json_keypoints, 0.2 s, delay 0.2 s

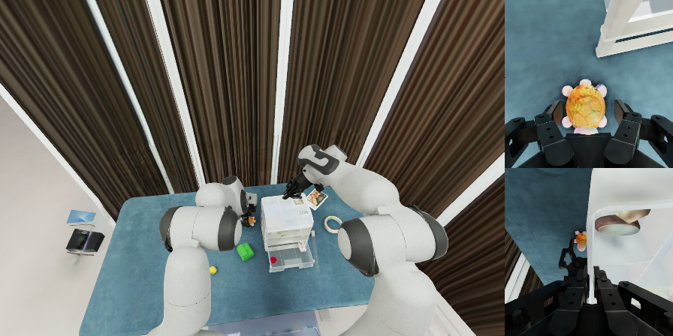R 591 -79 241, -7 62 -78, -99 -12 0, 5. L 596 105 28, -2 -23 -97, -100 9 0, 62. Camera -70 67 1103, 70 1 -71, -1 -100 -2
{"right": {"points": [599.5, -153.2, 334.8, 603.5, -77.3, 241.1, 578.6, -80.2, 241.0]}, "left": {"points": [598.9, 132.3, 144.4, 555.1, 108.2, 27.9, 636.9, 101.1, 27.5]}}

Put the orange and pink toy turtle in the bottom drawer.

{"right": {"points": [596.1, -152.4, 327.7, 596.8, -77.7, 233.2, 576.9, -80.3, 233.2]}, "left": {"points": [602.8, 130.9, 140.2, 588.1, 103.8, 23.6, 612.1, 101.6, 23.6]}}
